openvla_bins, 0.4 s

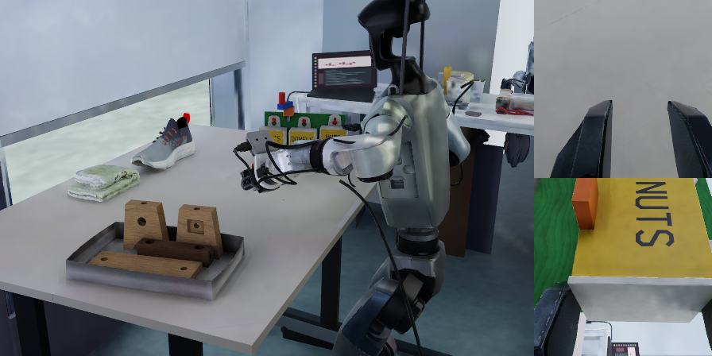R 227 -116 1748, -77 -19 61, -2 -95 -32, 56. L -34 14 1274, -41 23 88, 88 -16 45, 24. Camera 549, 0 -94 -33

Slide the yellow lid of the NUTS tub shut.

128 132 129 128 128 128 47 128 128 128 128 128 128 70
